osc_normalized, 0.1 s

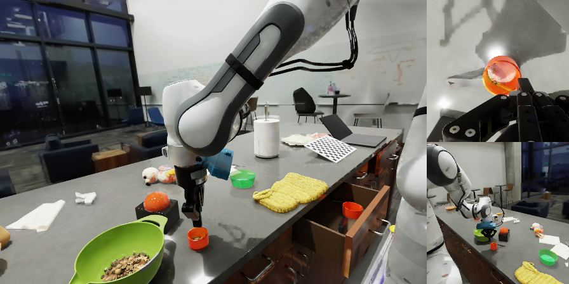R 406 222 88, 1 -3 -100, -63 78 -3, 1. Camera 15 488 410, 73 -64 -23, -67 -74 -7

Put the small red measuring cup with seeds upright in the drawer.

[-0.002, -0.008, -0.007, -0.008, -0.004, -0.029, 0.07]
